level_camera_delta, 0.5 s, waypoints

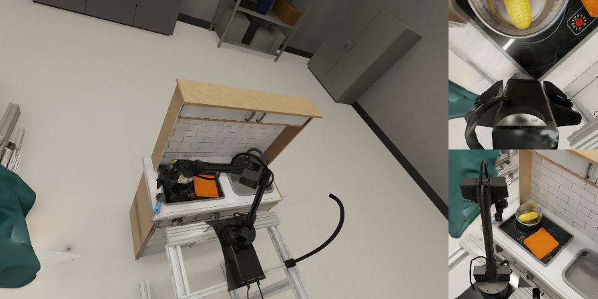R 125 796 494, 1 100 2, 91 0 -42, 56. Camera 916, 31 68 67, 91 -41 0

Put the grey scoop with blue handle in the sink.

R491504494499503500500
